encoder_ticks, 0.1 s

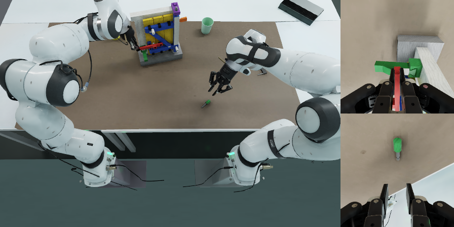R joints 27 -21 -16 -149 28 111 51, 297 -222 118, -36 44 -82, -78 -62 1, 28. L joints -16 1 -6 -119 -18 129 -113, 550 181 165, 8 -28 -96, 97 26 0, 10. Camera -226 3 1034, 40 0 -92, -1 -100 0
2353,1809,1864,347,2367,3308,2625,28,1864,2059,1978,693,1848,3516,759,10

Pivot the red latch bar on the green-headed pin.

2353,1809,1864,347,2367,3308,2625,29,1869,2090,1979,720,1847,3514,789,0
